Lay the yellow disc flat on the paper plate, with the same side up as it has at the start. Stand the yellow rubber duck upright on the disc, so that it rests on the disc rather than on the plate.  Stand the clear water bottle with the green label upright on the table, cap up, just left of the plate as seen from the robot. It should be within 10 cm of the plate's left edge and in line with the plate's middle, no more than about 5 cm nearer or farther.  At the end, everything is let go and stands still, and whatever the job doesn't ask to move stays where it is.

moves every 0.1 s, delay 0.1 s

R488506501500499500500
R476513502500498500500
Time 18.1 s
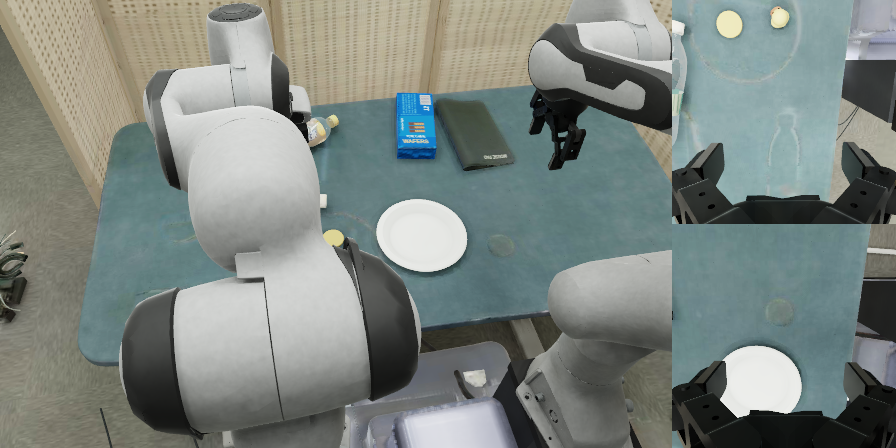C552 R593685432498600500517500401085e613600316 L469688410502600497518496402085e489600296

R463520503500496500495
R453527504500496500495
R450531503499496500500
R462527502
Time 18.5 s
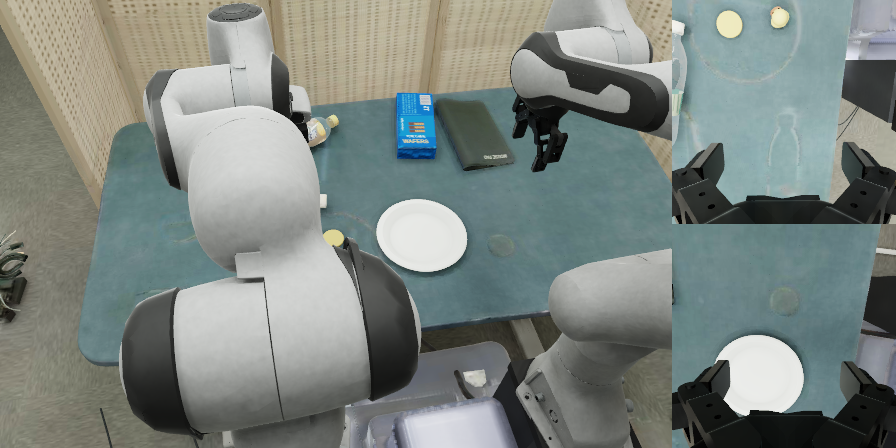C552 R583689433499600501522501402080e612599319 L469688410502600497518496402085e489600296

R463526503499497501500
R461526504499497501500
R456528504500496501500
R462525502499497501500
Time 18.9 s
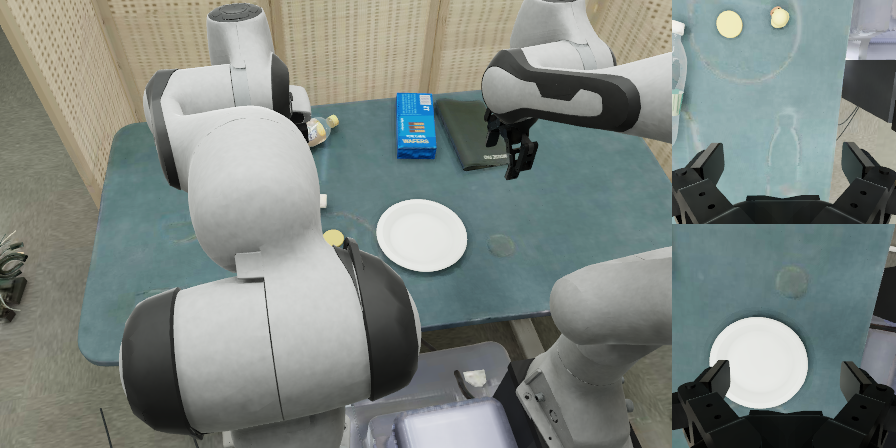C552 R573695433499600500527501404080e611596325 L469688410502600497518496402085e489600296

R460525502499496501495
R459526503499495501495
R454527505499495501500
R461522505499496501500
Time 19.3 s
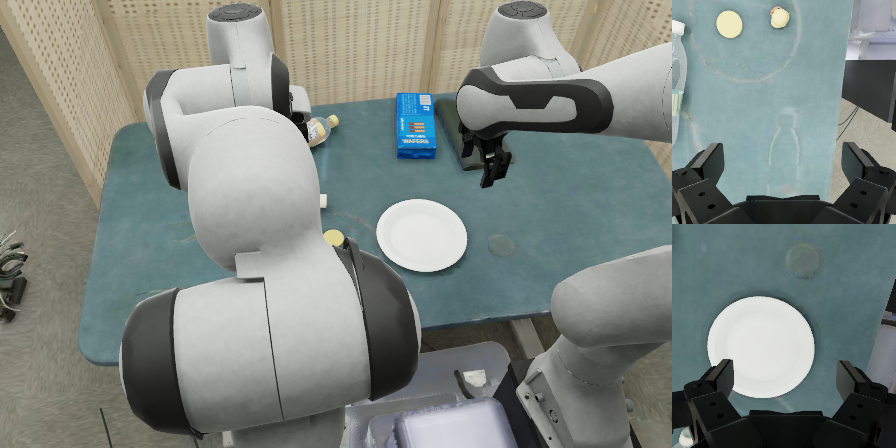C552 R562702433500600501534501406074e609594333 L469688410502600497518496402085e489600296

R458523505499496501500
R456524506499495501500
R452526506499494501500
R459523504498496501500
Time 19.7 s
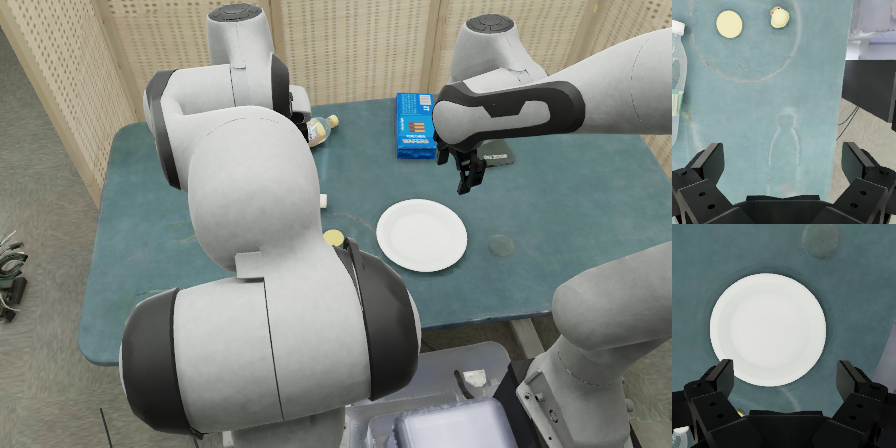C552 R551707434500600501541501409074e605593341 L469688410502600497518496402085e489600296

R458524505498496501494
R456525506498495501494
R452527506499494500495
R460523505499495500500
